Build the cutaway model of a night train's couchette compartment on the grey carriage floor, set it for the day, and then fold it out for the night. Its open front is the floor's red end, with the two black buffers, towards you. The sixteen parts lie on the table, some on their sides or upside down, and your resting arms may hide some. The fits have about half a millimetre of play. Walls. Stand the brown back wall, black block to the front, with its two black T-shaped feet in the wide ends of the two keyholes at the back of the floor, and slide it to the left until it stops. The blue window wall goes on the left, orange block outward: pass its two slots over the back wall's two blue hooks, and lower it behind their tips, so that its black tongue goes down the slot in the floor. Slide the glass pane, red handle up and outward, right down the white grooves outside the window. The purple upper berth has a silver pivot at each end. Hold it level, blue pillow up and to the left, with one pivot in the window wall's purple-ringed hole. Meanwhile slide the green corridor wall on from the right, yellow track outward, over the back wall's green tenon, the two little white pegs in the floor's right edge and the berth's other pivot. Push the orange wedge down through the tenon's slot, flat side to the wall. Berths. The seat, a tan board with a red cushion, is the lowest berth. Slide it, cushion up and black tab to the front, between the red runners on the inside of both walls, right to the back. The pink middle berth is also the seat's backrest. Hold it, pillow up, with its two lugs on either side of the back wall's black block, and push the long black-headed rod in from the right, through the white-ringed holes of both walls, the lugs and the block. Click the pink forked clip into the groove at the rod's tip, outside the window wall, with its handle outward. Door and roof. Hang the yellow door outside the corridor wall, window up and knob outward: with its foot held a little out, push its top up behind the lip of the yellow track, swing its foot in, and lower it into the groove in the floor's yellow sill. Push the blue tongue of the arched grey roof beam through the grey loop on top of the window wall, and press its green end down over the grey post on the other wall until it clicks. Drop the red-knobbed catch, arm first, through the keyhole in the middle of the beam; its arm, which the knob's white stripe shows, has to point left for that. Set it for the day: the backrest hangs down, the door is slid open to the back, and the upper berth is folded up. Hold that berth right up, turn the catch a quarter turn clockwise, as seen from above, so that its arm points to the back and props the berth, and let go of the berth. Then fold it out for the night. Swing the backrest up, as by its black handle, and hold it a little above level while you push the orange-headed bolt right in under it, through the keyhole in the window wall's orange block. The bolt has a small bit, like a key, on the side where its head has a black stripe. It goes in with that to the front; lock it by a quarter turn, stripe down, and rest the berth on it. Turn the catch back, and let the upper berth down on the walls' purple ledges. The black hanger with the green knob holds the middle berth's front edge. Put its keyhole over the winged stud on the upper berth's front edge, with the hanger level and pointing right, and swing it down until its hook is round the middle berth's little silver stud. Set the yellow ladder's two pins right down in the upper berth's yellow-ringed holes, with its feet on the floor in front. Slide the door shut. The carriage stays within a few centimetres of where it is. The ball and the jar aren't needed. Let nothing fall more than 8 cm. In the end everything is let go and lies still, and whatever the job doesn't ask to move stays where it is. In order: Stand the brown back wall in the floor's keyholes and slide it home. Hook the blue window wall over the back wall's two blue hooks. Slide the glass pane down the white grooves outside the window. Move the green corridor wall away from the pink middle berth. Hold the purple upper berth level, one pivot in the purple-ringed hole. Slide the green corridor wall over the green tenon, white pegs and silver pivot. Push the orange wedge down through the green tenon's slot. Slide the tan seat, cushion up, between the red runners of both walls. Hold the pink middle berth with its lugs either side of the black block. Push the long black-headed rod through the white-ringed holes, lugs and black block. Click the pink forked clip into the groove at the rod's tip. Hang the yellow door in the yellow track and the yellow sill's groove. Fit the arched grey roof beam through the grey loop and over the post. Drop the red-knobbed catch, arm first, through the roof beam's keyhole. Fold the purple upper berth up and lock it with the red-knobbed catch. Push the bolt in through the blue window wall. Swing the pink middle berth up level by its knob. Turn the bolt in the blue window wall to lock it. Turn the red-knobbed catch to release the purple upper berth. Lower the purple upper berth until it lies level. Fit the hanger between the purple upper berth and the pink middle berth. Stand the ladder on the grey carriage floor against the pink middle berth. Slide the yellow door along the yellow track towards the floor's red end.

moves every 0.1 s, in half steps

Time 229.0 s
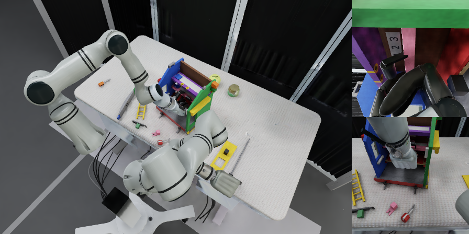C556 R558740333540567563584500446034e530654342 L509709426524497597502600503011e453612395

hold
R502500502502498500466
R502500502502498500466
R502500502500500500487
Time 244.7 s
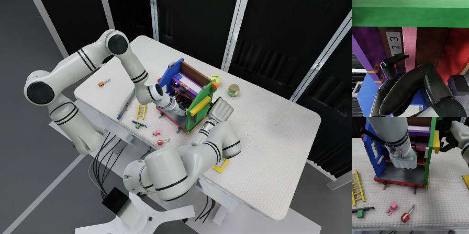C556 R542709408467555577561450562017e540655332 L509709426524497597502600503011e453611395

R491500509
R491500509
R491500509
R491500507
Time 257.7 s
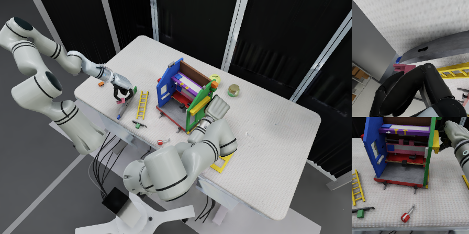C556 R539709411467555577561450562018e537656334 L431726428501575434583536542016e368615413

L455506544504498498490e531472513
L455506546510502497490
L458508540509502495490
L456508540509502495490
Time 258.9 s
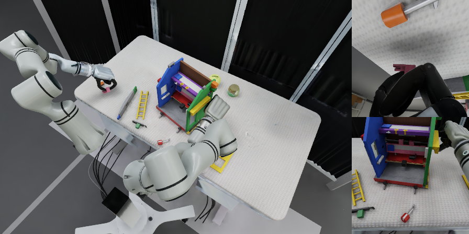C556 R539709411467555577561450562018e537656334 L408732450510586450590514541016e366626412

L493510507503502492490
L498510504
L500514500
L500516498
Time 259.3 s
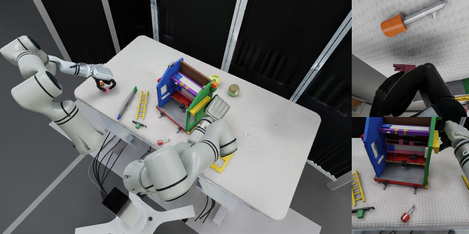C556 R539709411467555577561450562018e537656334 L407734451512586451591511541016e366631411

L498516500500500498490
L500512500
L502508496
L504506496
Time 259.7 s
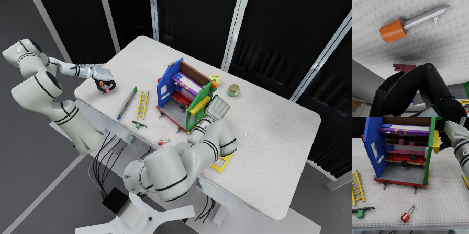C556 R539709411467555577561450562018e537656334 L406736452512586451591510541016e366634411

L502504498
hold
hold
L502502496
L502502496
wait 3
L502504498
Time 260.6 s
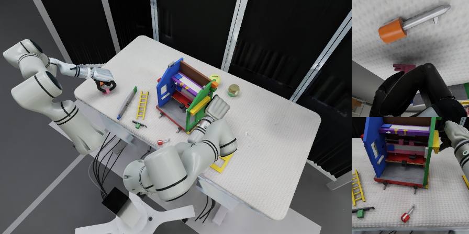C556 R539709411467555577561450562018e537656334 L407737451512586451591510541016e366635411

L500508498498500498490
L500512500
L498516500498500498490
L500512500
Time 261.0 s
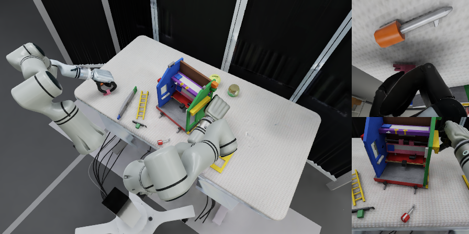C556 R539709411467555577561450562018e537656334 L407739451514585450591509541016e367638411

L498508500
hold
L500500500
hold
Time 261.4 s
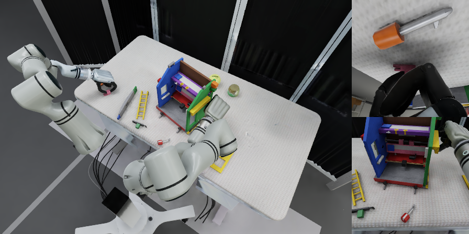C556 R539709411467555577561450562018e537656334 L407739451514585450591509541016e367639411

hold
hold
L498500502500500500520
L498500502500500500520
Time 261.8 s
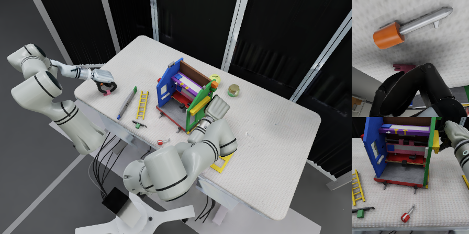C556 R539709411467555577561450562018e537656334 L407739451514585450591509541023e367639411

L500500500500500500509
hold
hold
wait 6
L500490502
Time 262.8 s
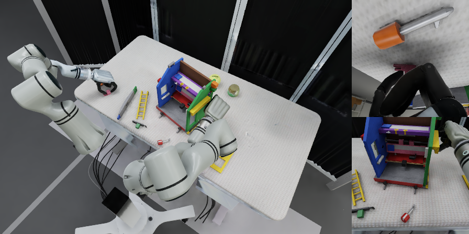C556 R539709411467555577561450562018e537656334 L407739451514585449591509541024e367638411

L502480502
L505464509500498504500
L511454515499498506500
L519456532496492516500
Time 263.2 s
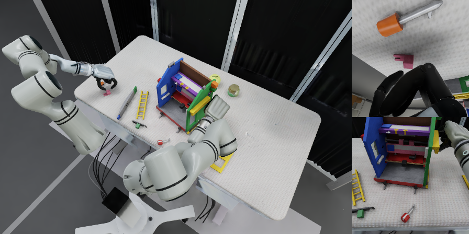C556 R539709411467555577561450562018e537656334 L409732453512585448590513542024e368629413

L526468539494488523500
L524478539497484528510
L519488532497480530510
L516492524497476530506
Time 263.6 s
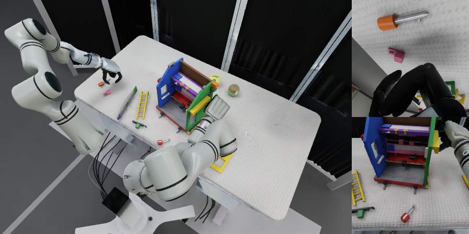C556 R539709411467555577561450562018e537656334 L413728460503584446579531553031e376617417

L514492521499474530500
L511494513499472528500
L511492511499474526500
L506494505500472524500
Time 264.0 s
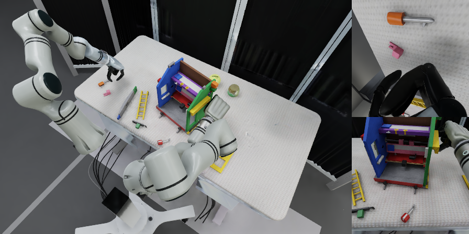C556 R539709411467555577561450562018e537656334 L416727463496584446557546568031e384611419

L502494502502470524500e512502503
L495496493504468522500
L495498487506472521500
L487500485512474521500
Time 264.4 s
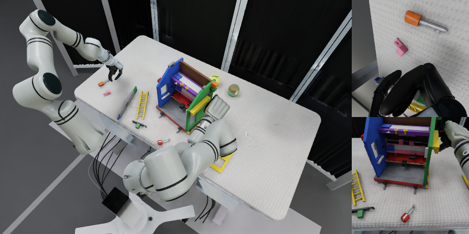C556 R539709411467555577561450562018e537656334 L414726462497586449532549581031e387613420

L486502482514472520500
L482502480516474522500
L482502480516474522500
L484502478514474520500
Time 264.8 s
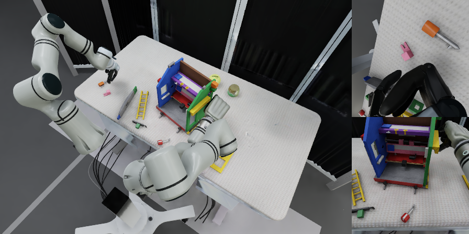C556 R539709411467555577561450562018e537656334 L411726459494590457511543590031e393618422

L484504478514472520500
L482504478516472520500
L482504478516472520500e548550503
L486502480518472520500e550554499
